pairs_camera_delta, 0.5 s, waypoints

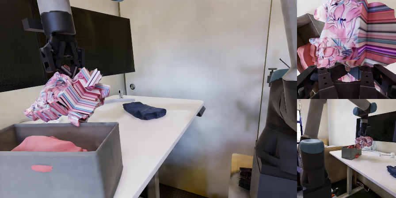R -218 -65 480, 13 97 19, 44 -23 87, 0. Camera 284, -5 -97 -23

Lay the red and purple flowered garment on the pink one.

position x=-7 y=+8 z=-30 rotation rx=-0.1 ry=-0.2 rz=-0.4 grip=-1
